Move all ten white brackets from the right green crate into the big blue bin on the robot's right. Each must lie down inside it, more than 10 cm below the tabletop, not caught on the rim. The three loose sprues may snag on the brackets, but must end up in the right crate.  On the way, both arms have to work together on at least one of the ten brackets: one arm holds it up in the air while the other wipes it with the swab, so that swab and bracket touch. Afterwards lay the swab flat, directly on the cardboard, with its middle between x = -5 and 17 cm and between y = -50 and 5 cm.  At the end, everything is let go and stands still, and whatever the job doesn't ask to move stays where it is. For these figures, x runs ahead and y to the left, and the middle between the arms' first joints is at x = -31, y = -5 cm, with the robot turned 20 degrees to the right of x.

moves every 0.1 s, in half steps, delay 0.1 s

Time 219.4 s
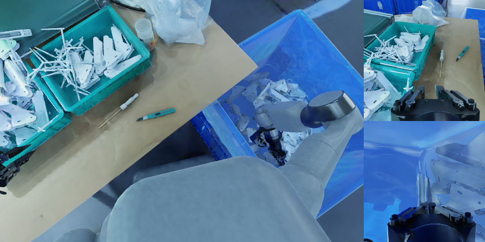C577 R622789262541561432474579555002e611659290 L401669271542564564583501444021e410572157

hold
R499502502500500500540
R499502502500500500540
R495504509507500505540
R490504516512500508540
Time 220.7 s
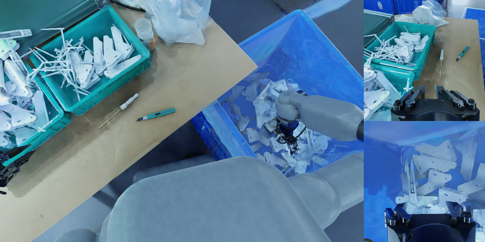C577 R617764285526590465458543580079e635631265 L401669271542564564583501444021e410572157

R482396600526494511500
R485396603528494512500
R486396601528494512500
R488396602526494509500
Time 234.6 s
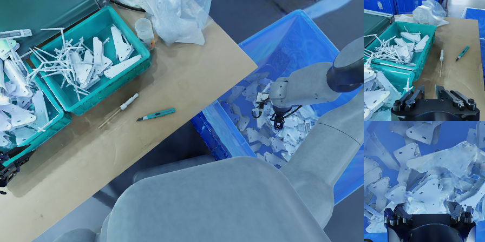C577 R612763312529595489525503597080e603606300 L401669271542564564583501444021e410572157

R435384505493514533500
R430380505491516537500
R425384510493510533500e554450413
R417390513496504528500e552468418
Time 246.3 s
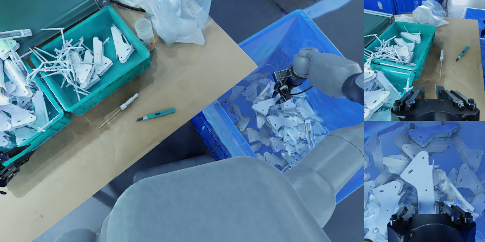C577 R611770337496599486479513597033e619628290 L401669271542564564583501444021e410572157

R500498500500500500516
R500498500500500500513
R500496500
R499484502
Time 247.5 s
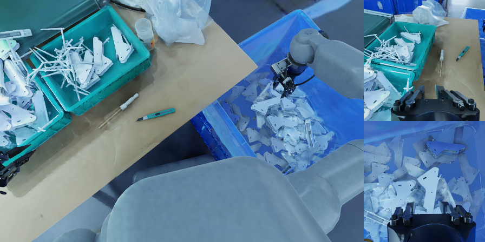C577 R605742336506599485458516589048e628619278 L401669271542564564583501444021e410572157

R412380484503448491500
R405390488503450491500
R398396496506450489500
R389408502510452489500
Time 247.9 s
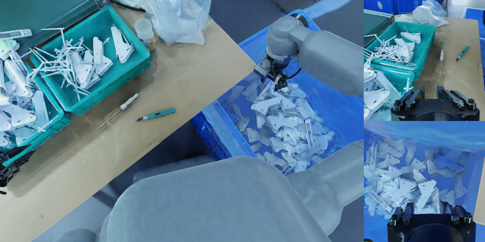C577 R584714334520598492428520566048e626611279 L401669271542564564583501444021e410572157

R384416504512454489500
R378426509513456488500
R375434514515460488500
R371444517515462488500
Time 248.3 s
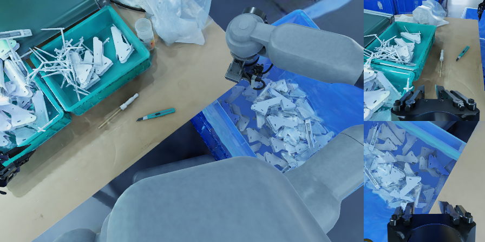C577 R559697336528596509412522541048e613599289 L401669271542564564583501444021e410572157

R372450521517464489500e381426550
R369458524518466489500e371428542
R371460529518470489500
R369464531518472491500
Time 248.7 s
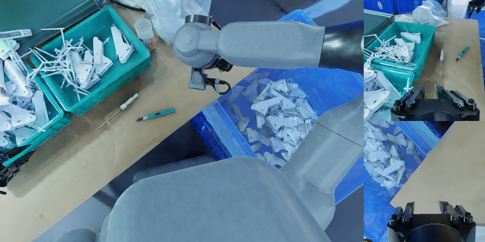C577 R532687340531591528406526520048e588585299 L401669271542564564583501444021e410572157

R366466532520472492500
R367470530517474495500e372462504
R365472529513476498500e377466493
R367472534511480500500
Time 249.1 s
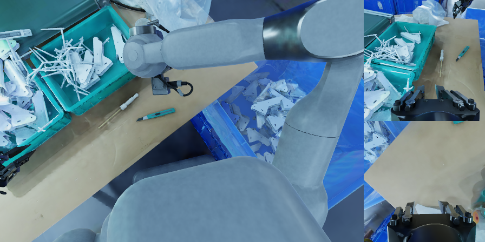C577 R506682345528586543404529505048e565579303 L401669271542564564583501444021e410572157

R362478530507484505500
R361488528497494514500
R360496525488500521500
R375514520476514534500
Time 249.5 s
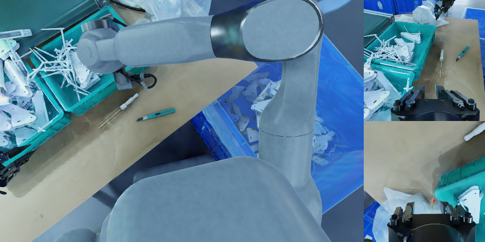C577 R478677350520585549403525494048e544579303 L401669271542564564583501444021e410572157

R388530512464526543500
R416546517467524535500
R433556517473520529500
R460558511483512517500
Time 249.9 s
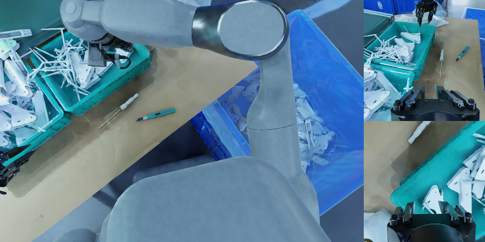C577 R453685353499597526400498506048e537593309 L401669271542564564583501444021e410572157

R480552514491506507500
R491538507
R500528506e499530510
R501512504e504520508
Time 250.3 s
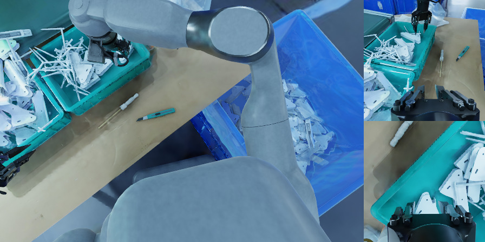C577 R449694355494598520401492510048e535601312 L401669271542564564583501444021e410572157

R500506500
hold
hold
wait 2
R501510504500502500486
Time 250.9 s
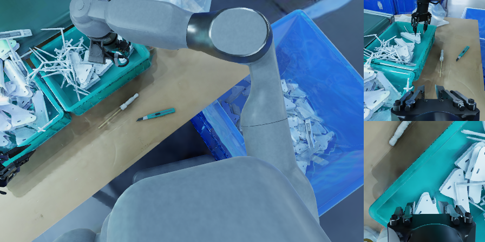C577 R449695355494598520401492510048e535603313 L401669271542564564583501444021e410572157

R502520507500502500486
R500534506500502500491
R499544508
R500544506
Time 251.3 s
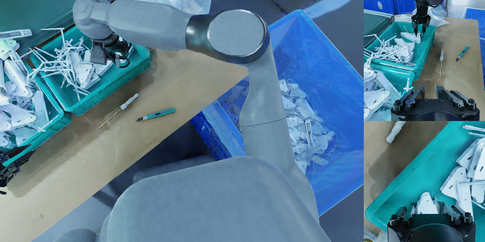C577 R449698356494598520401492511035e535605313 L401669271542564564583501444021e410572157

R500540506e501538509
R498528506e504536508
R498522499
R501508503
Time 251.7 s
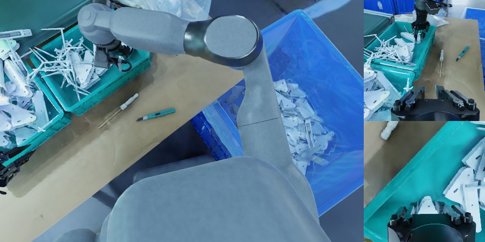C577 R448707358495598520401492511035e534612315 L401669271542564564583501444021e410572157

hold
hold
hold
hold
R500500500500500500473
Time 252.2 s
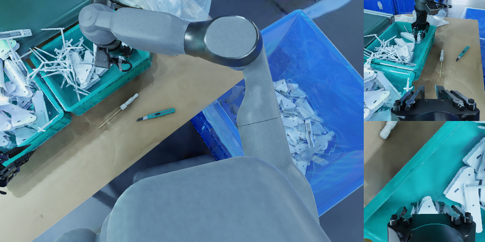C577 R449707358495598520401492511035e534612315 L401669271542564564583501444021e410572157

R500500500500500500473
R500498500500500500483
R500498500500500500483
R498494499495500507483
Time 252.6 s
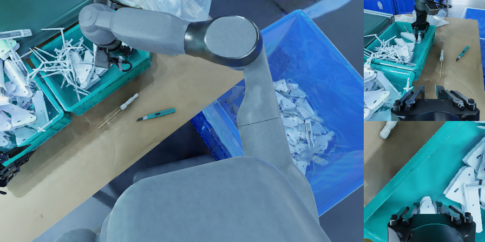C577 R449707358495598520401492511026e535613315 L401669271542564564583501444021e410572157

R498490499491500514490
R500486500485500520490
R498484495481500523490e555530513
R499482497481500525490e557536512
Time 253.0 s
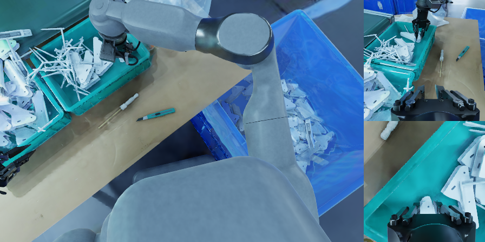C577 R448705358483598512402482513026e541614317 L401669271542564564583501444021e410572157

R496482494478500526490
R496480494478500526490
R496480499481500525490
R489480494481500523490
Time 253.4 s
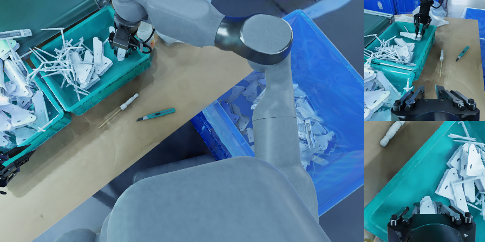C577 R448702357465594497407466516026e552620318 L401669271542564564583501444021e410572157

R479478486481500523490
R473466480485500520490e516528501
R471454479488502517490e511522500
R472434482495500509490
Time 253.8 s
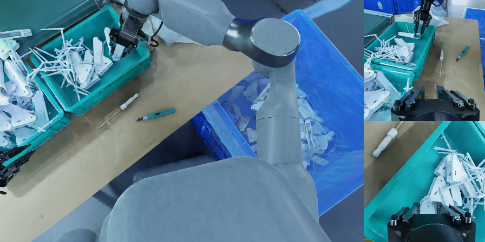C577 R445697355453587487413456521026e556625319 L401669271542564564583501444021e410572157

R482422485503500499490
R482420490505498498490
R485432488503498497490
R491458495
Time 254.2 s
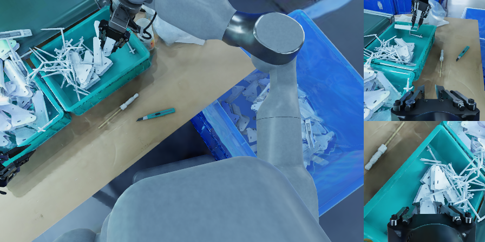C577 R441683352451586486414454521026e555620318 L401669271542564564583501444021e410572157

R492468497503500499490
R498486499
R496492499
hold
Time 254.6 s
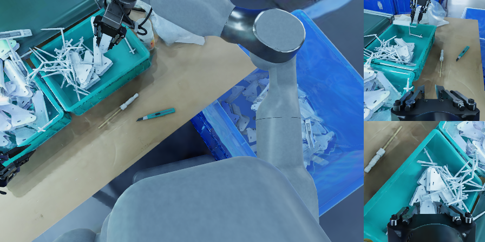C577 R440677351453587487413456521026e553616318 L401669271542564564583501444021e410572157

hold
hold
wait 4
R511494498505502498490
R523486495509506493490
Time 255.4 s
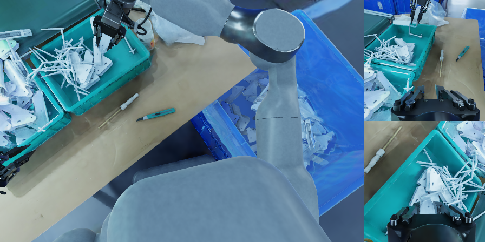C577 R440677351453587488413456521026e554615318 L401669271542564564583501444021e410572157

R547474487518512485490
R567468479524516479490
R595458470529520470490
R616458464532528462490e547394461
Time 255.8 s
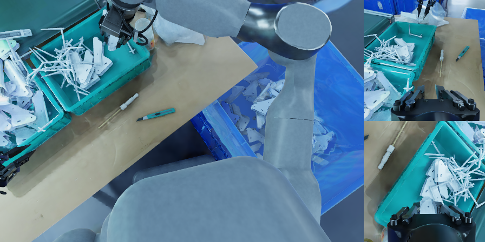C577 R452670349464593506411464527026e562606315 L401669271542564564583501444021e410572157

R628462460531532460490e535390453
R638472461528532457490
R643490465519536458490
R643498467514540460490
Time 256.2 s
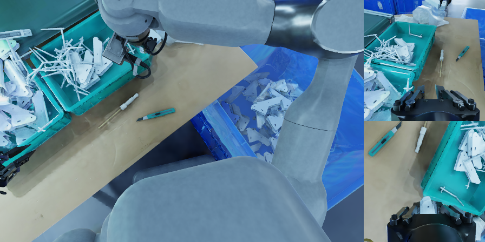C577 R479663342498595530413483546026e568586306 L401669271542564564583501444021e410572157

R646512470507540462490e488404437
R645518472502542463490e474404429
R647528479500544464490
R643538478495544466490
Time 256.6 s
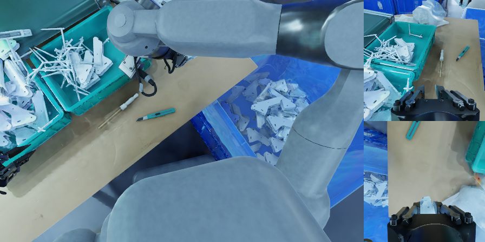C577 R508665335533590529429503571026e565569295 L401669271542564564583501444021e410572157

R641548477489546471490e464472475
R639550478486548472490e463484489
R637552482488548473490
R634556479488548475490
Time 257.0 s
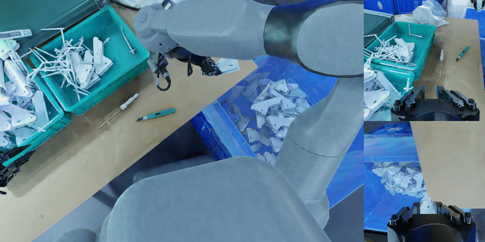C577 R536675330557582506460522589026e559565292 L401669271542564564583501444021e410572157

R631566471488550479490e487526525
R628568473491550482490e473524522
R624574471494548485490
R622576471498548487490
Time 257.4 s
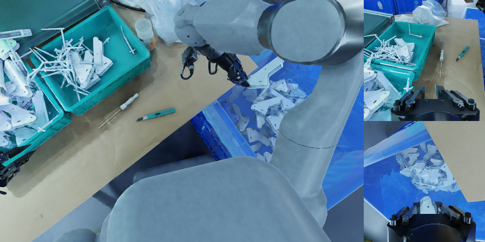C577 R562689324564573477498532595026e556570297 L401669271542564564583501444021e410572157

R616584464503550491490e481538529
R612590463508548494490e500544532
R607594459511546498490
R601602455514546503490
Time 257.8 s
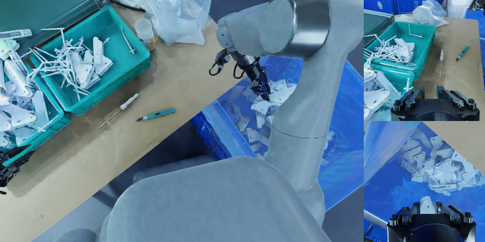C577 R584708317555572458533527590026e556578303 L401669271542564564583501444021e410572157

R589606452521546507490
R582610448525546509490e599540507
R574614441528544510490e616542494
R570618440530542512490
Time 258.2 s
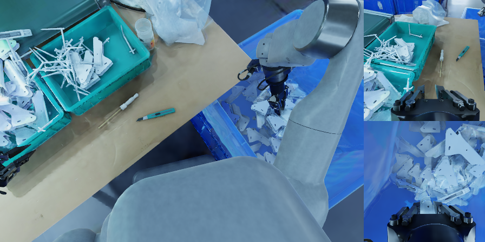C577 R600728311538582456558517580026e571585306 L401669271542564564583501444021e410572157

R563618435531542515490
R562620439533542514490
R557612439530538512490
R553606444526536511490
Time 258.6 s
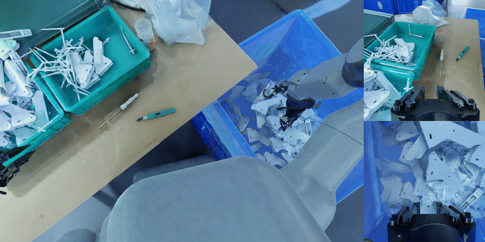C577 R615756299515595473581504559026e603598297 L401669271542564564583501444021e410572157

R539596461520526509490e603580430
R531588471513518505490e584582434
R514572490508510503490
R510560497504504501490
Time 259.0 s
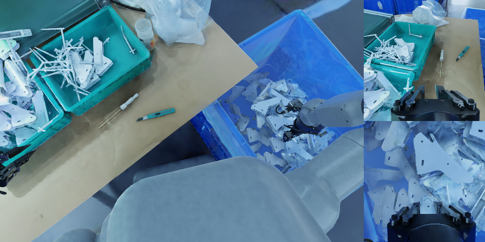C577 R622775292506599484589502545026e622613285 L401669271542564564583501444021e410572157

R504542501e513542492
R506528494e513530488
R503514497
R503504499
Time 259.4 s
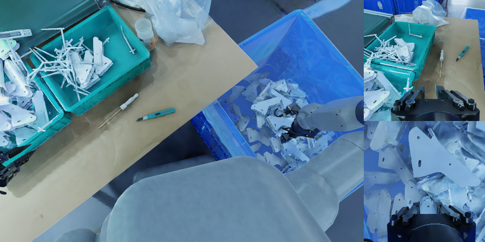C577 R623783292505599485590502544026e624621284 L401669271542564564583501444021e410572157

R503502497
R503502497
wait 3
R501500498500500500516
R500498500500500500516
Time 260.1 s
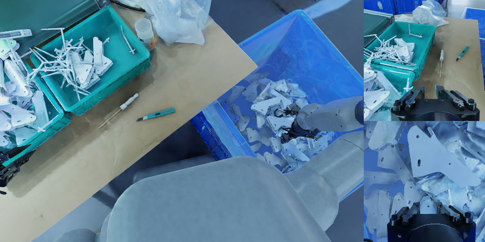C577 R623783292505599485590502544027e624622284 L401669271542564564583501444021e410572157

R500498500500500500513
hold
R501486496
R501474498
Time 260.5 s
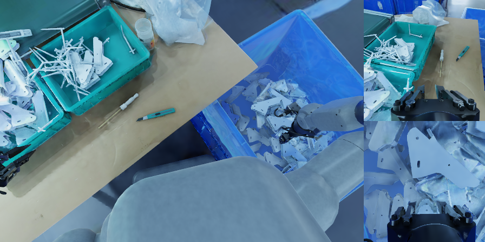C577 R623783292505599486590502544041e624621284 L401669271542564564583501444021e410572157

R492450506497496501500
R484430509497494503500e520450460
R457408519487474506500e486432497
R435398522478456509500
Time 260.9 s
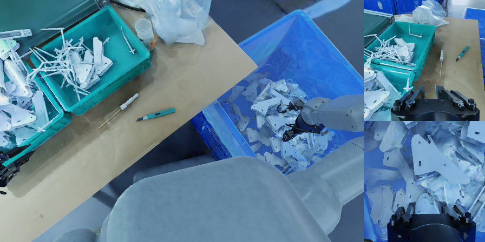C577 R622771293505598482587504549041e624612281 L401669271542564564583501444021e410572157

R423390539473444510500
R421392526469440510500
R411396530477444511500
R404402532485452514500
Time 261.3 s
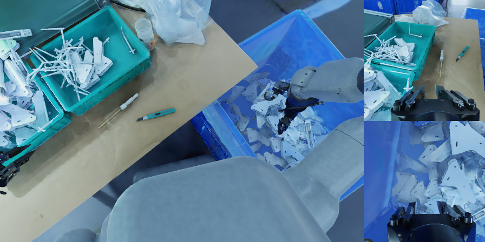C577 R606748299509593465560523577041e608596292 L401669271542564564583501444021e410572157

R397408528491460514500
R395412529495466513500
R390416525499470515500
R389418527504474514500
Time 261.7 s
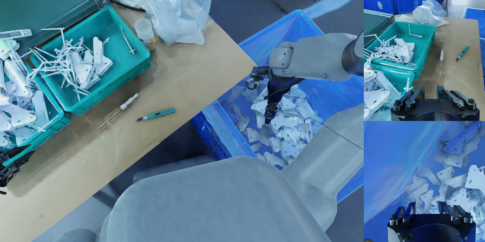C577 R585729306510592462534533588041e594582294 L401669271542564564583501444021e410572157

R385420526506476515500
R383422527507480515500
R381424524509482516500
R383426525511484517500
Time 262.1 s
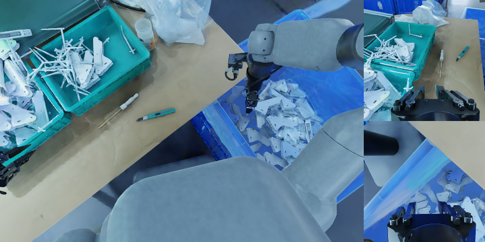C577 R562712312506594468516531594041e586571290 L401669271542564564583501444021e410572157

R381428526512486515500e455456476
R380430528512486515500e448460480
R379436532511486517500
R377440536511490517500
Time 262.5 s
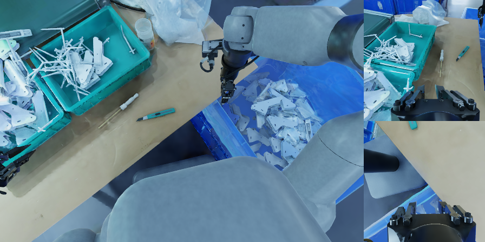C577 R537698317497597476503524597041e579564286 L401669271542564564583501444021e410572157

R372446538513492517500
R372450540513492517500
R372458540511492517500e449496512
R370464544511494517500e449504518
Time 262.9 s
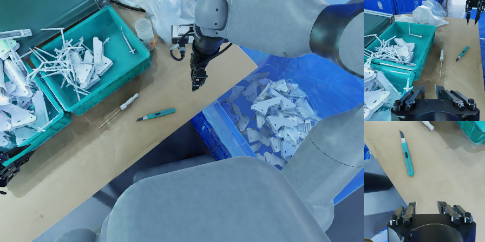C577 R513688324488598483495517598041e573562286 L401669271542564564583501444021e410572157

R370472546511496518500
R367478547509498518500
R367486549509500518500
R364492550508502520500e458544547
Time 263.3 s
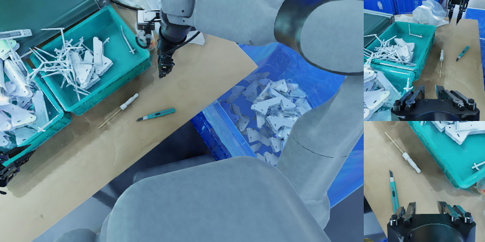C577 R483682334474596490490508599041e561565292 L401669271542564564583501444021e410572157

R366496551508502520500e461554550
R367498549508502520500
R374500545507502517500
R384506542506502515500
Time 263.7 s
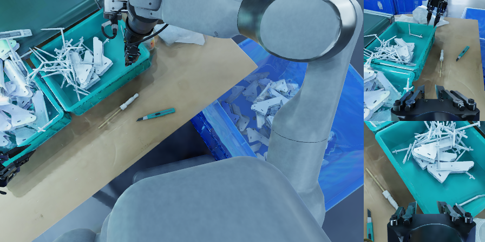C577 R459681342462593496491501600041e552573300 L401669271542564564583501444021e410572157

R402518533504502512500e460564537
R417530524505500510500e470566538
R440538513502500507500
R456538504
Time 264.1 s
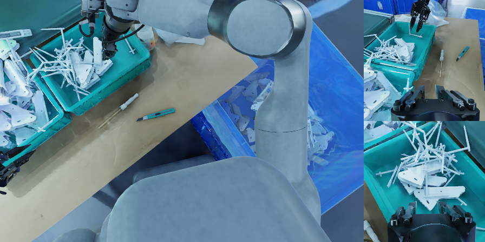C577 R437686350454589500492496600041e542586307 L401669271542564564583501444021e410572157

R473528503
R483520500e495528513
R491510501e505520510
R498504499
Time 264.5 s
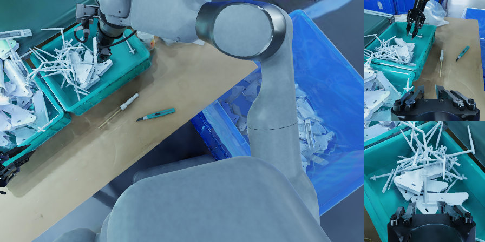C577 R432692350454589500491496600041e538591309 L401669271542564564583501444021e410572157

hold
hold
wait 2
R494508500499502502479
R487516500499502502479
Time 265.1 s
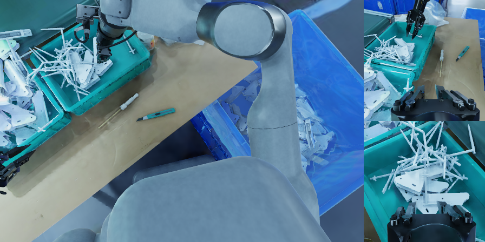C577 R431692350453588500492496600038e538593310 L401669271542564564583501444021e410572157

R482530498499500502486
R475536498
R478538497
R480534497e492538512
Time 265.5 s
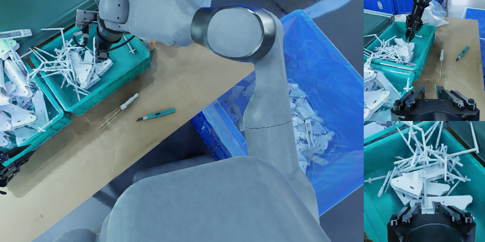C577 R428698350452588500492496600021e536597311 L401669271542564564583501444021e410572157

R487524500e500534513
R489516496
R494506500
R496504499
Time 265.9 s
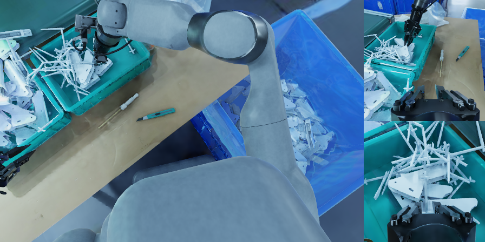C577 R425702350452588500492496600021e534602312 L401669271542564564583501444021e410572157

hold
hold
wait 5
R500500500500500500479
R500498500500500500479
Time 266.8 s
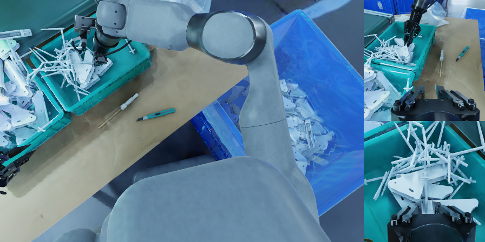C577 R425702350452588500492496600021e534602312 L401669271542564564583501444021e410572157

R500498500500500500489
hold
R502484501
R503472499
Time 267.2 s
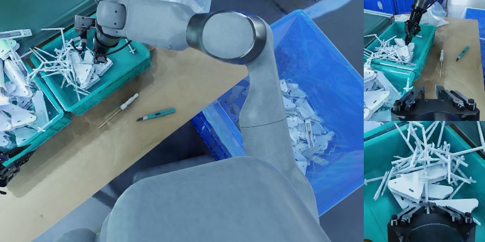C577 R425702350452588500492496600004e535602312 L401669271542564564583501444021e410572157

R531476502504486499497
R561488500507470498497e549490506
R593510507508460490497e550500509
R599520503507452486497
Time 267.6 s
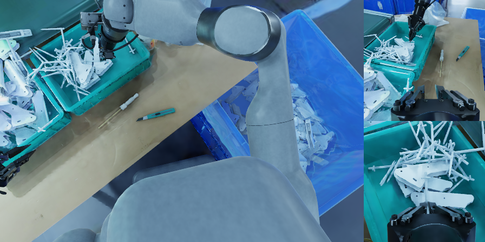C577 R432698351454589498481492598004e539599313 L401669271542564564583501444021e410572157

R589514506508456477497
R579498515510462472497e494496498
R550506513510472478497e492514504
R532524507505482487497
